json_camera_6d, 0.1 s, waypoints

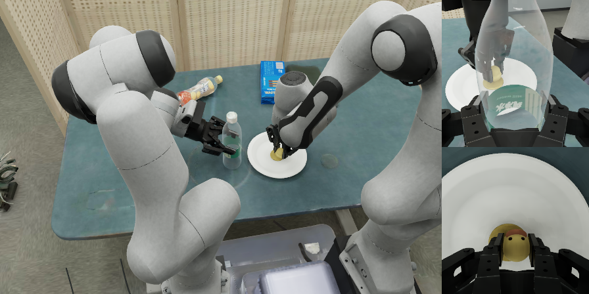R 205 15 1257, 3 62 79, 69 56 -46, 26. L 38 -13 1187, 91 36 20, -17 77 -61, 57. Camera 1033, 0 -61 -79
{"right": {"position": [0.205, 0.015, 1.257], "rotation": [0.722, -0.558, 0.408, 0.691, 0.557, -0.461], "gripper": 0.026}, "left": {"position": [0.038, -0.013, 1.187], "rotation": [0.370, -0.526, -0.766, -0.169, 0.773, -0.612], "gripper": 0.057}}

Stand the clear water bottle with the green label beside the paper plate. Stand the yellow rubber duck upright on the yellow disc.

{"right": {"position": [0.204, 0.015, 1.257], "rotation": [0.722, -0.555, 0.413, 0.691, 0.559, -0.458], "gripper": 0.000}, "left": {"position": [0.038, -0.013, 1.187], "rotation": [0.370, -0.526, -0.766, -0.169, 0.773, -0.612], "gripper": 0.017}}
